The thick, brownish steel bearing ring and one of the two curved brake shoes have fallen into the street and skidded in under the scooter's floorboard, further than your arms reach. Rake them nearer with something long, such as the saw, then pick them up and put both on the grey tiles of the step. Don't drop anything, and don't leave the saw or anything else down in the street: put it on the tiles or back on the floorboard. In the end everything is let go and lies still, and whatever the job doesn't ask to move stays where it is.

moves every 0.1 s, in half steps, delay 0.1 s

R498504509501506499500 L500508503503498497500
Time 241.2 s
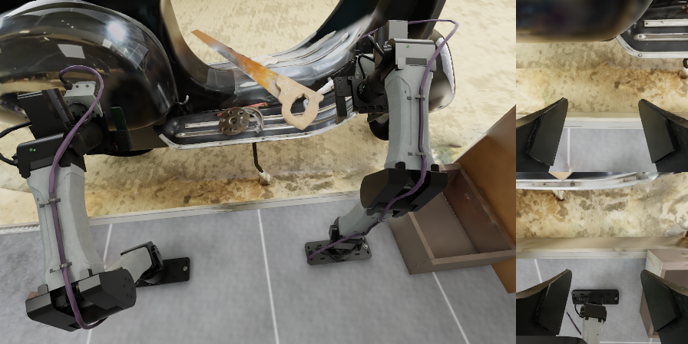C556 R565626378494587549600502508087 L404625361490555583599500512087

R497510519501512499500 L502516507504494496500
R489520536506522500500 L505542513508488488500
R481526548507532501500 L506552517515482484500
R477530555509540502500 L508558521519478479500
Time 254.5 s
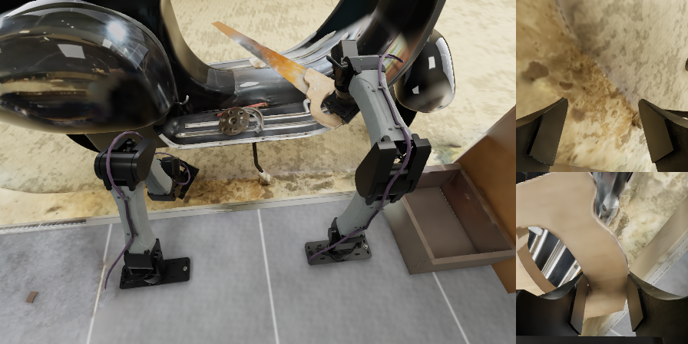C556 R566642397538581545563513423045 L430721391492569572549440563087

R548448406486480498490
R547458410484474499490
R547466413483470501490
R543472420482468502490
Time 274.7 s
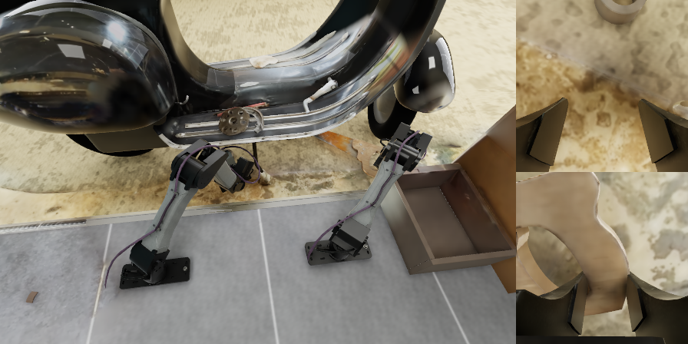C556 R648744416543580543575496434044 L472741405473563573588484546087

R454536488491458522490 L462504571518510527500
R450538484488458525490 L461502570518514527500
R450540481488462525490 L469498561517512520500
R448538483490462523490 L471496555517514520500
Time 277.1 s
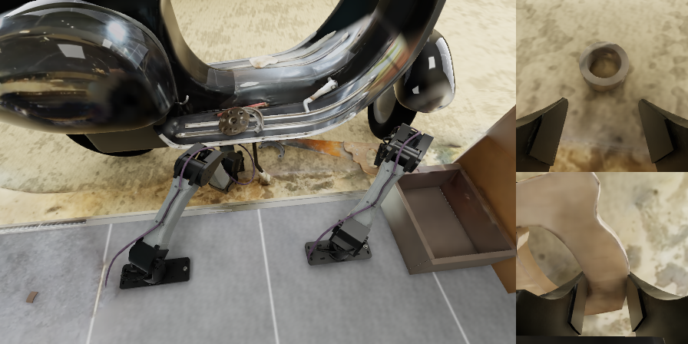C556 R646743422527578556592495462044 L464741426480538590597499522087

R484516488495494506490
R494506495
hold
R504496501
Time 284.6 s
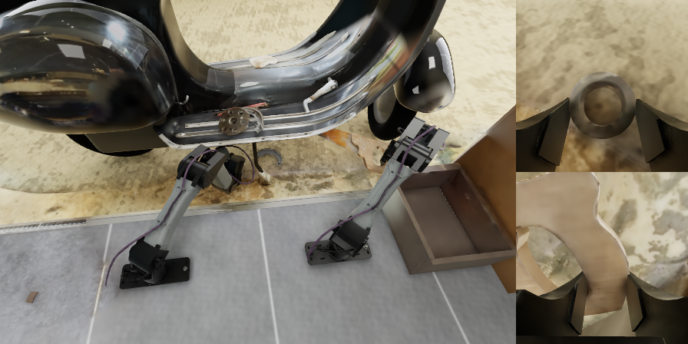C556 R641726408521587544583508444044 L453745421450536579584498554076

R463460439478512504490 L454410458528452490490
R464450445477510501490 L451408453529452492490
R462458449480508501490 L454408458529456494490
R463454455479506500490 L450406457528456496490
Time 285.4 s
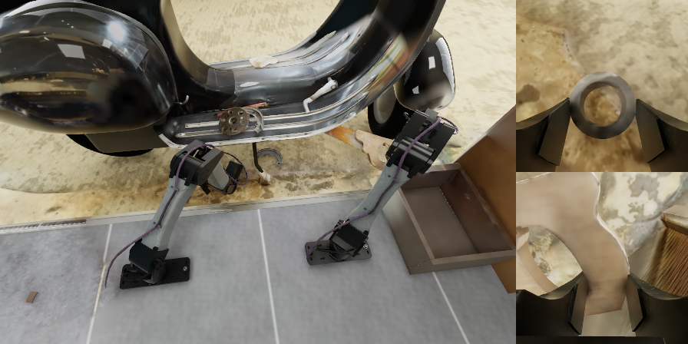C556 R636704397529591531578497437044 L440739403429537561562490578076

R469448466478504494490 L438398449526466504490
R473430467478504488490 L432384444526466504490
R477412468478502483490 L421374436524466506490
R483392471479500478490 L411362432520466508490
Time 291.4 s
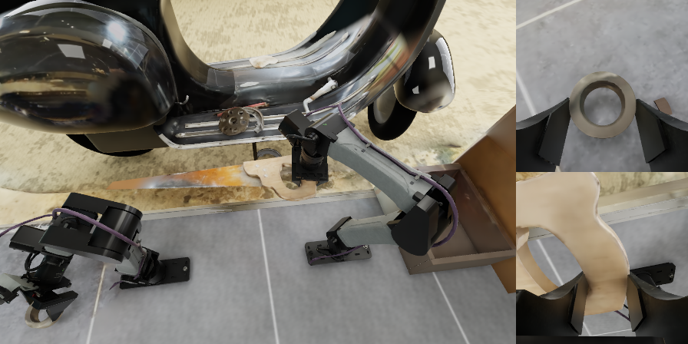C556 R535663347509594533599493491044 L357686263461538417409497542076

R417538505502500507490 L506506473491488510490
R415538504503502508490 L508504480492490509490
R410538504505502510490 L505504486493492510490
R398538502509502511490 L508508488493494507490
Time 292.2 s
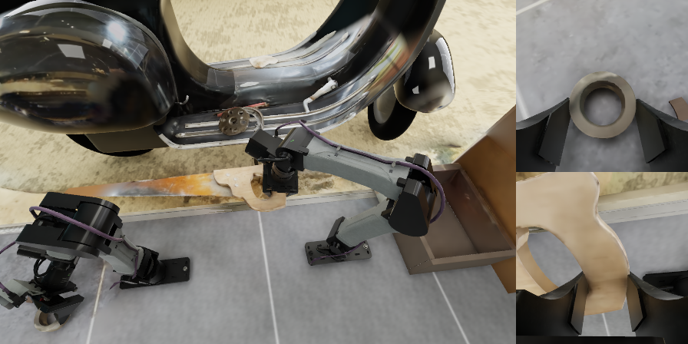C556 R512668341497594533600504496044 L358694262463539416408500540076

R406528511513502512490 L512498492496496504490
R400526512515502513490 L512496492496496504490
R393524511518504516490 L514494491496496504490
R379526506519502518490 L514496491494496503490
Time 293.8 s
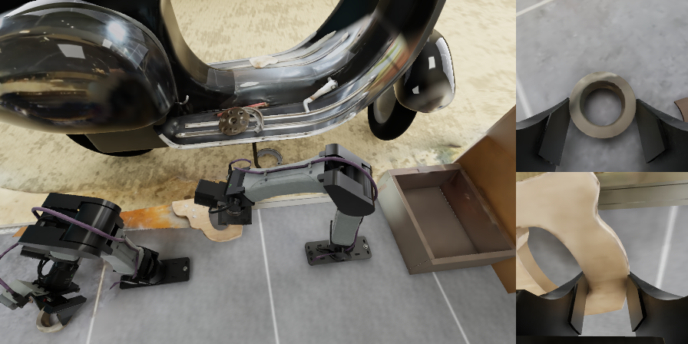C556 R480690327491594533600508503044 L360694261463538415408500540076

R472540515515502498490 L499496499
R477540514514500497490 L497496500
R479540514514500497490 L497496500
R485538511513500495490 L497496500
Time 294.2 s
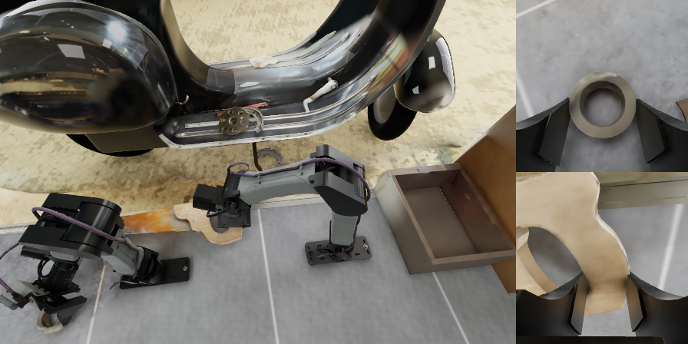C556 R480693326494594533600506502044 L360694261464538415408500539076

R488536508510500492490 L494496500
R493534505507500493490 L494496500
R497534500505502491490 L494496500
R501532499504502490490 L494496500
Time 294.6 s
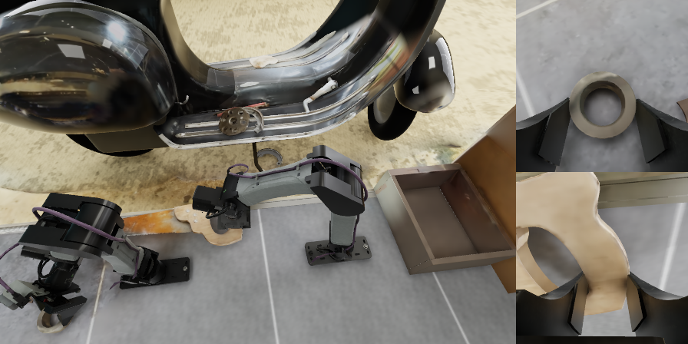C556 R480695325495595532600504502044 L360694261464538415408501539076

R503532500505500491490 L494498500
R503532503507500490490 L494498500
R500532506508498491490 L494498500
R502532507509498490490 L493496502
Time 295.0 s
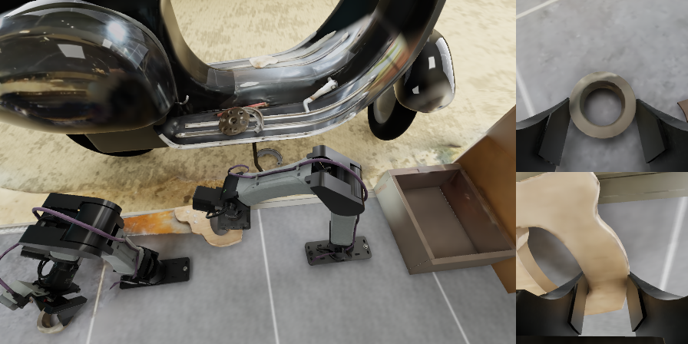C556 R480695324495595530600505501044 L360694261464538415408501539076

R502530507509498490490 L493498502
R500532508509498490490 L494498503
R500526508510500492490 L493498502
R496516513510500495490 L494498503
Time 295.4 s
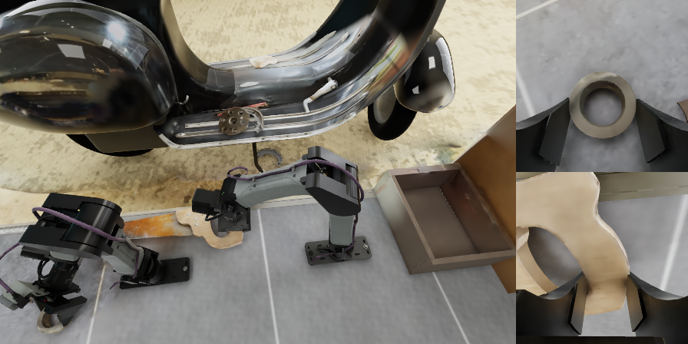C556 R481698323498596529600501502044 L360694261464538415408501539076

R494502513510500501490 L494498503
R492498512507502504490 L494498503
R490496508504500504490 L494498503
R492498503 L496498502
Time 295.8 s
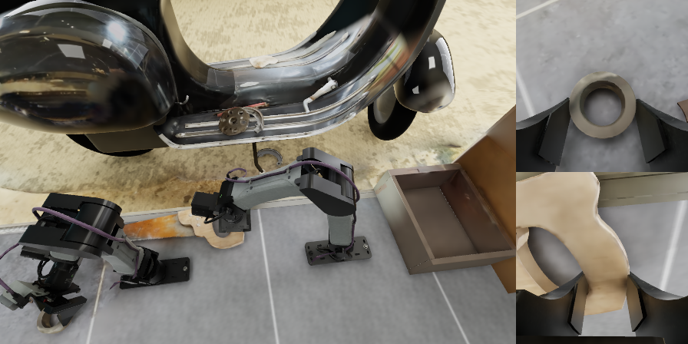C556 R482699325500594533600499502044 L360694261464538415408500539076

R493498502 L496498502
R496498502
hold
hold
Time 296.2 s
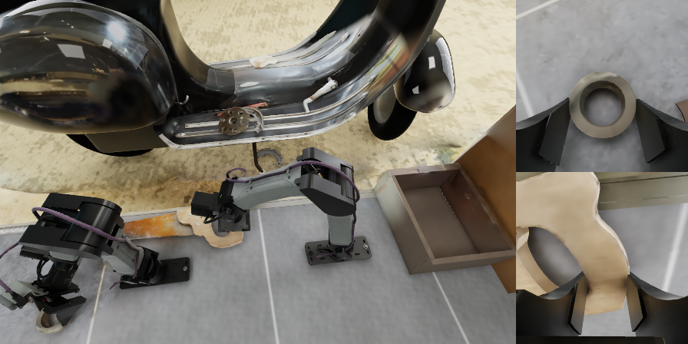C556 R481699325499594533600500502044 L360693261464538415408500539076

hold
R500498500500500500536 L500500500501500501514
R500498500500500500536 L500500500501500501511
R501498499499500499532 L500500500501500501510
R525504496498498490500 L503506503
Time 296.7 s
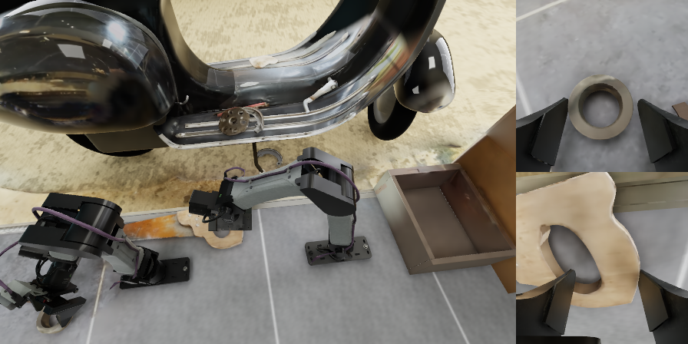C556 R476698326494594534600506501078 L359692261464536414408498538085

R532508494498498487500 L507510504
R531508496498498487500 L507510504
R531506496498498487500 L507510501
R534496493498498485500 L507488501
R534484490498500485500 L507466504
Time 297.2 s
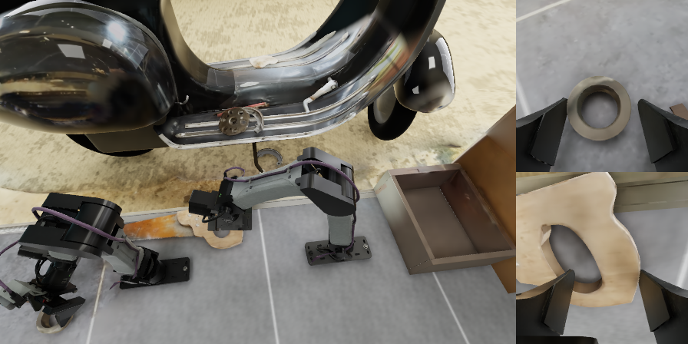C556 R477698326495594534600505501079 L359692261464536414408498538086

R528460487498500487500 L506442503
R518436484498500493500 L504430504501502493500
R521418495501500501500 L509422502501502487500
R536414508503502503500 L516420501501502484500
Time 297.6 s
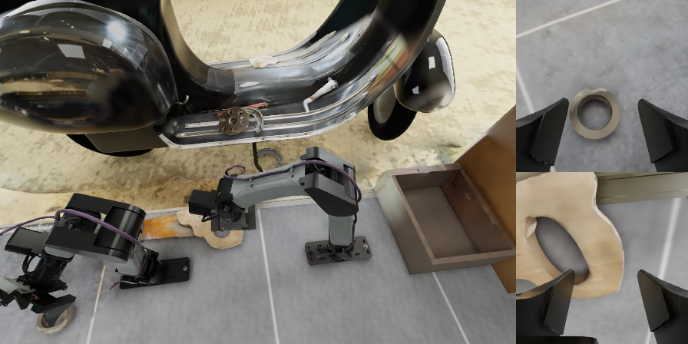C556 R481693324500594533600499502079 L357680261462535414408493538086

R557436533506504505500 L520450499499502483500
R567460551509504505500 L521484500501502482500
R575484563510504501500 L521514500500502479500
R575500566511500502500 L516516501501502484500
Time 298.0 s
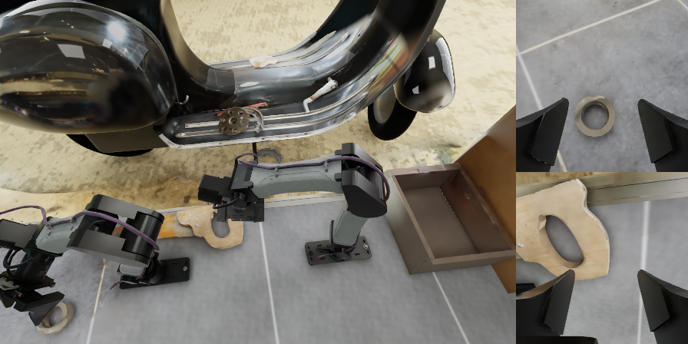C556 R488682328495593535600506499079 L358670261462535414408494538086

R565504565512498505500 L506510503501502490500
R561506567513498509500 L503508503502502491500
R554502568515498513500 L502508504501502493500
R553504567515496513500 L500506503
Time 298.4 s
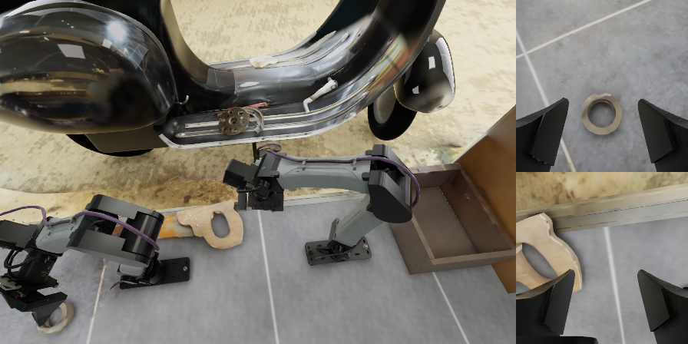C556 R501682337496592539600507495079 L359671261464536414408498538086

R550504564515496513500 L499506501
R548506563515496513494
R548508563513494515494
R544508559512494516500
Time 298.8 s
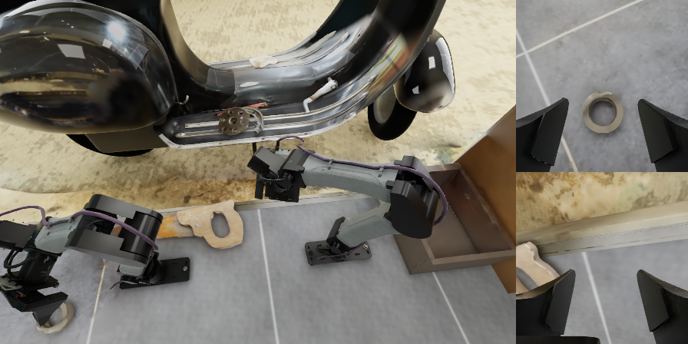C556 R513683347493589545599512491076 L360672261464537415408499539086

R542508558515492516500
R541506559516492518500
R541506559516492518500
R541504562519492518495
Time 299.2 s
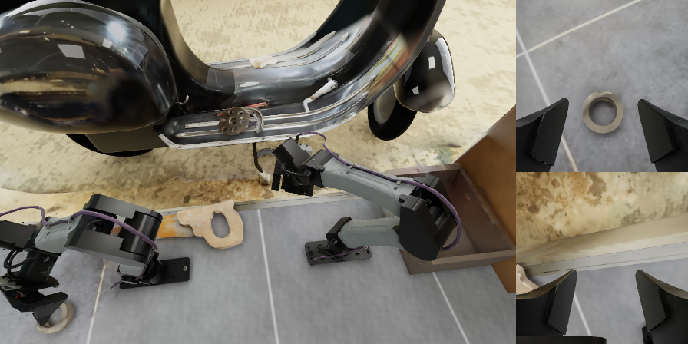C556 R525685356492586550598517487074 L360672261464537415408499539086

R540502563522490517495
R537502563523488516500
R538500565526488516500
R540500566529488516500
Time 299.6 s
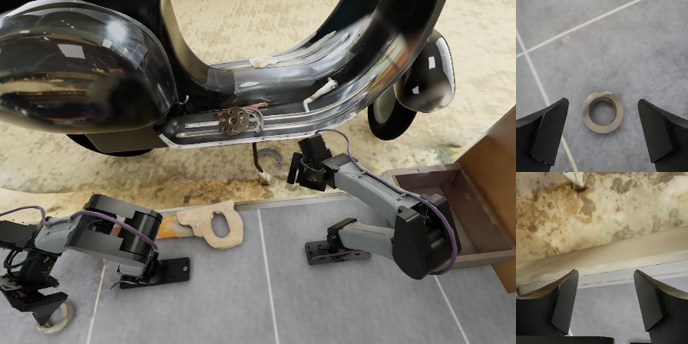C556 R536687363491583556596522483070 L360672261464537415408499539086

R538500565529488516500
R538500568530488514495
R539500570530488514495
R544504570532488513500
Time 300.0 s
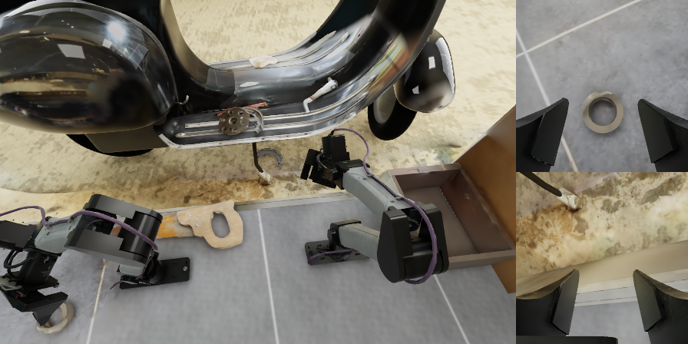C556 R547689370490578562594528481067 L360672261464538415408499539086

R546510572530488511500
R546510574532486510500
R546508577534486510500
R526498564531486507500
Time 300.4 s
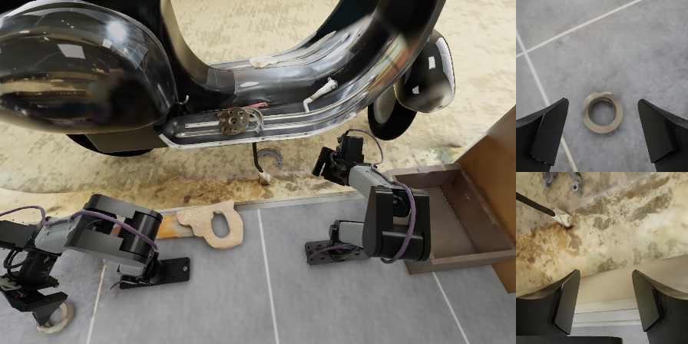C556 R558694378489573567592533479066 L359672261464537415408499539086

R523500567531484504500
R525504577530484503500
R533514579527486503500
R532516589527486503494
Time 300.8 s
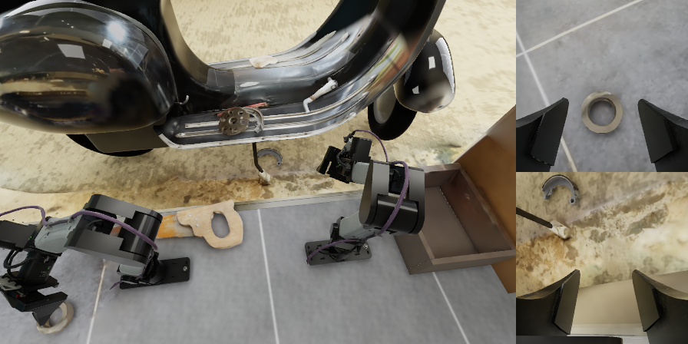C556 R564699383486571570591537481066 L359672261464537415408499539086

R528510606533484500494
R522504604533484500500
R514514600531482499500
R510522596530480497500
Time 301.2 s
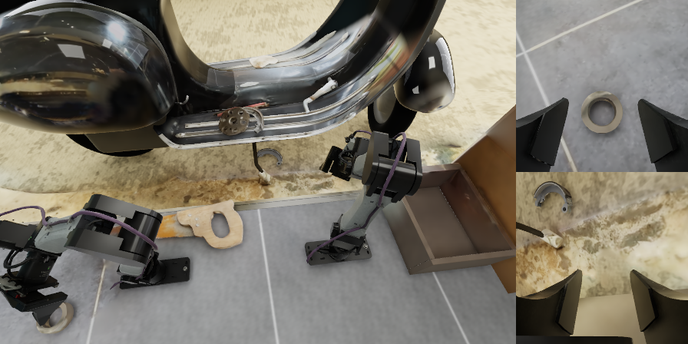C556 R568707392483569570591539483060 L359672261464537415408499539086

R507526590528478499500
R500532586528474499500
R493532588530470497500
R491530584530470497500
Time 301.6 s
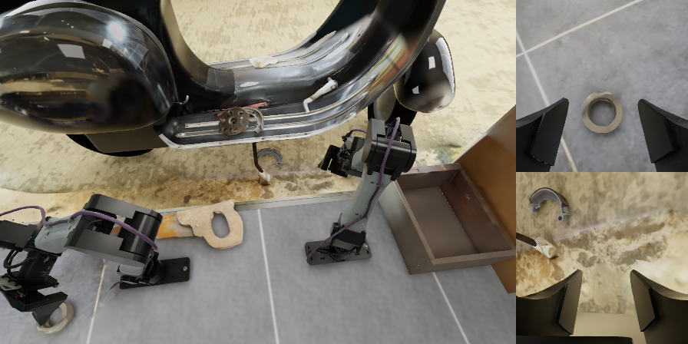C556 R569716401479567571591539491060 L359672261464537415408499539086

R481532583531468496500
R475534583531464496500
R470532578528464496500
R460532577529464494500
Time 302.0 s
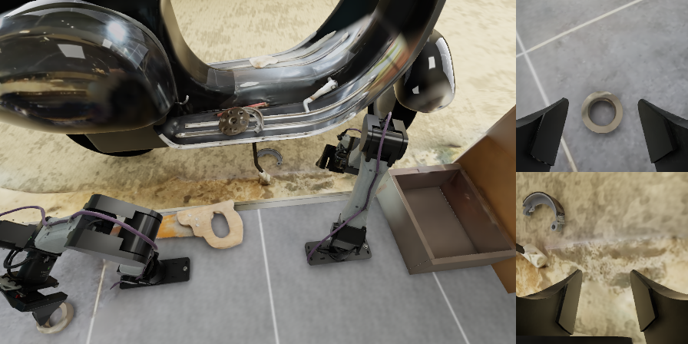C556 R569725411472563572592538502060 L359672261464537415408499539086

R451532577529464492500
R451530572529466492500
R444530568531468487500
R439530566535470486500
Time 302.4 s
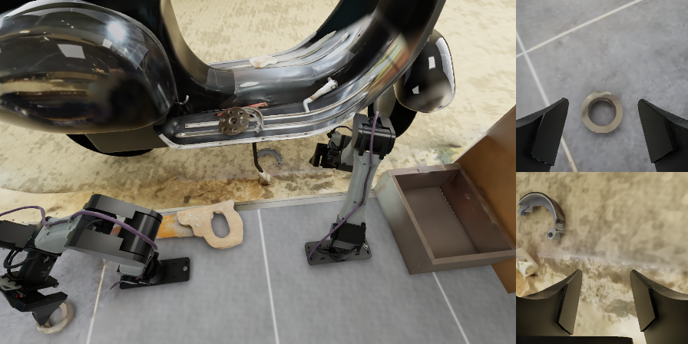C556 R563732421466560572593534516060 L359672261464537415408499539086

R442526561533474487500
R436524552533478484500
R433520547535482483500
R438516544533484484500
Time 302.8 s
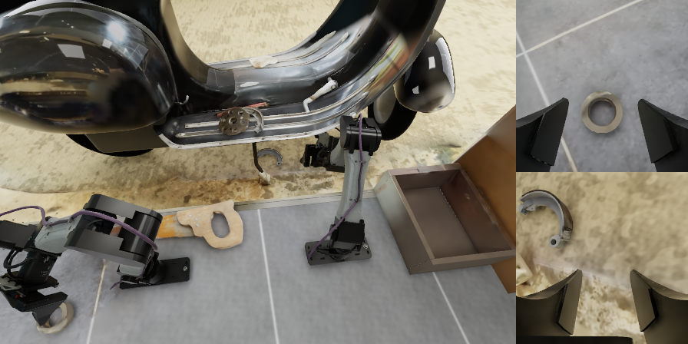C556 R553737427460556573592526530060 L359672261464537415408499539086

R431512537533486484500
R431508531533488484500
R432502530532490486500
R452498526528492490500
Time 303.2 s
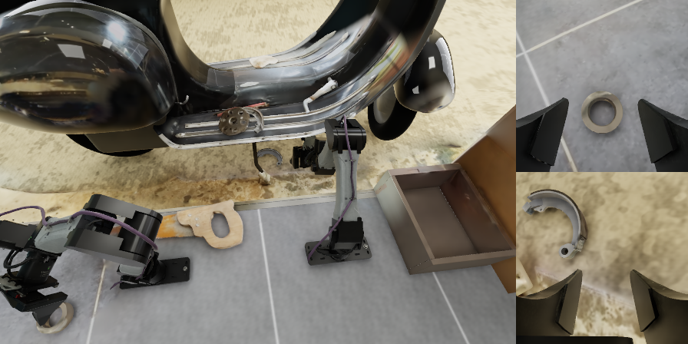C556 R542741429458552574591517538060 L359672261464537415408499539086

R463496526527494492500
R470496524525496493500
R468498520524496492500
R467498516521494492500
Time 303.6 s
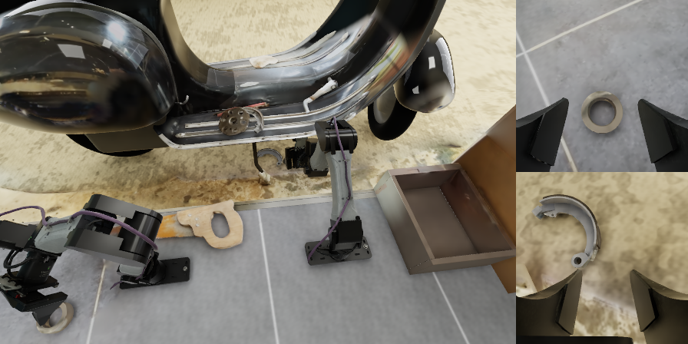C556 R535741431459550576590512541060 L359672261464537415408499539086

R467498516520494493500
R475498515520494496500
R480498517520496496500
R479500514517496496500
